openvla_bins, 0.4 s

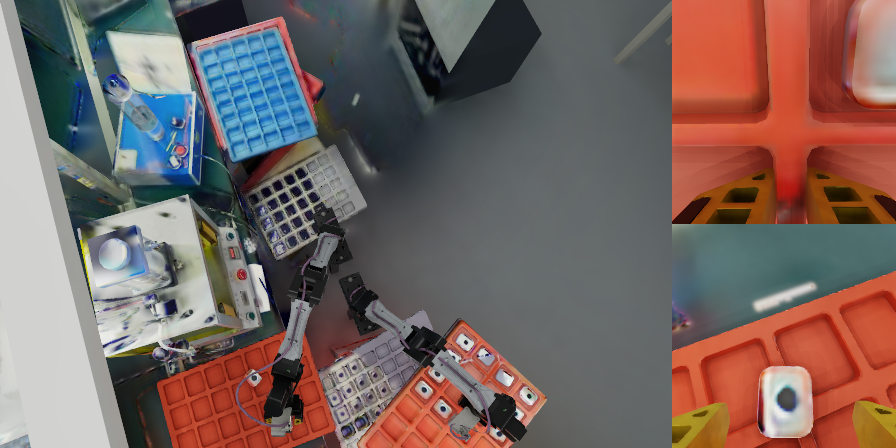R -161 615 1411, -4 88 47, -100 -3 -3, 63. L 405 556 1394, -9 32 94, -73 -66 15, 13. Camera 1615, 0 -25 -97

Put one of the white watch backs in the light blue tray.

128 133 133 128 128 129 171 128 128 128 128 128 128 1
